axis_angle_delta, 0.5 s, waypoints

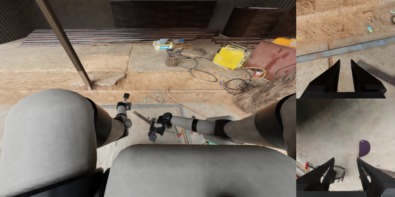R 395 -14 43, -3 -6 -100, 41 91 -6, 62. L 638 257 88, 66 -7 -75, -16 -99 -5, 30. Base. Camera 63 58 776, 70 1 -72, 1 -100 0

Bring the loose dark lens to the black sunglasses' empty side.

right position: 0.7 4.2 0.1; rotation: -0.04 -0.07 1.00 4.4; gripper: 6.1
left position: -1.4 1.0 0.3; rotation: 0.46 -0.46 0.76 5.1; gripper: 2.9
base: 0.0 0.0 0.0
